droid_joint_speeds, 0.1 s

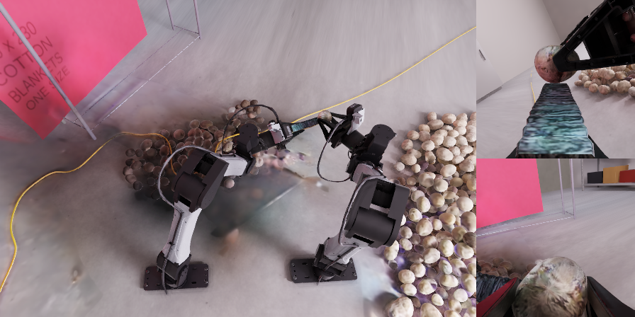R joints -27 90 44 47 -62 7, 412 -270 254, 81 58 1, 58 -81 -10, 45. L joints -36 125 73 63 38 17, 407 -186 220, 27 -95 16, -86 -31 -41, 23. Camera -166 25 929, 55 0 -84, -4 -100 -2

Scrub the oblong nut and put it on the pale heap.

[-0.12, -0.82, 0.57, -2.31, 0.44, -1.55, 1.00, 0.00, 0.09, -0.02, 0.33, 0.09, 1.11, 1.00]
